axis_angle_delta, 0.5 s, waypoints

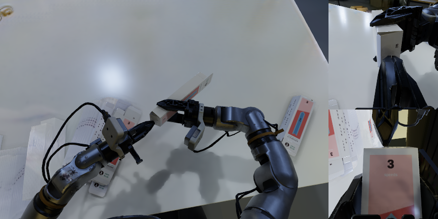R 317 -47 136, 28 96 -3, 13 0 99, 49. L 280 -15 137, 50 -86 -10, -86 -51 10, 0. Camera 88 -28 653, 41 -5 -91, -11 -99 0

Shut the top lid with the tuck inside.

right position: 0.1 -0.1 -0.1; rotation: -0.73 0.64 -0.27 0.3; gripper: 3.7
left position: 1.0 -0.6 0.2; rotation: -0.52 -0.82 -0.23 0.9
